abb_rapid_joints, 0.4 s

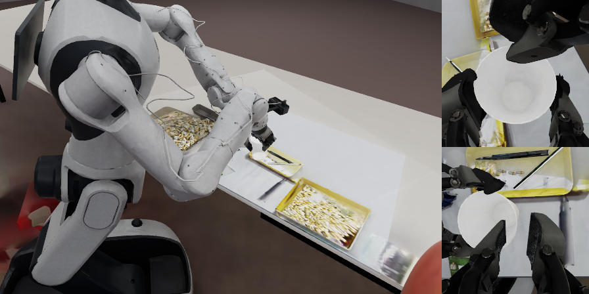R joints -42 -73 35 -91 -46 23 69, 470 26 136, 39 38 -84, 52 -84 -14, 24. L joints 14 -49 25 -84 24 -9 17, 457 58 109, 40 -81 -44, -90 -44 0, 71. Camera 133 -999 858, 14 81 -57, 99 -17 0
T_ROB_R: MoveAbsJ [-42.4,-73.0,35.5,-91.3,-46.1,23.3,68.8], vmax, fine, tool0;
T_ROB_R: g_MoveTo 23.5;
T_ROB_L: MoveAbsJ [13.6,-48.9,25.2,-83.9,24.4,-8.9,16.6], vmax, fine, tool0;
T_ROB_L: g_MoveTo 71.2;

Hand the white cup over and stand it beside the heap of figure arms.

T_ROB_R: MoveAbsJ [-42.4,-74.5,34.7,-88.2,-46.5,22.1,67.3], vmax, fine, tool0;
T_ROB_R: g_MoveTo 0.0;
T_ROB_L: g_MoveTo 50.4;
